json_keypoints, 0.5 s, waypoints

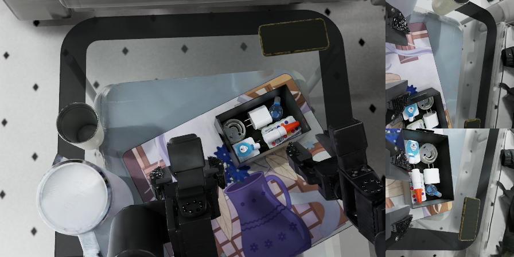R 381 -226 139, 62 18 -76, 28 -96 1, 39. L 334 18 190, 55 8 -83, 16 -99 1, 55. Camera 187 10 1065, 24 -1 -97, -4 -100 0
{"right": {"points": [306.6, -247.3, 230.9, 372.6, -197.6, 139.0, 389.5, -254.5, 139.5]}, "left": {"points": [267.3, 8.6, 289.3, 339.7, -18.7, 190.3, 327.7, 55.0, 189.4]}}

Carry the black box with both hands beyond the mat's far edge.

{"right": {"points": [423.2, -250.2, 211.4, 466.7, -199.7, 107.5, 489.6, -252.9, 107.4]}, "left": {"points": [356.8, -87.0, 209.5, 425.9, -104.0, 105.8, 402.1, -32.1, 105.8]}}
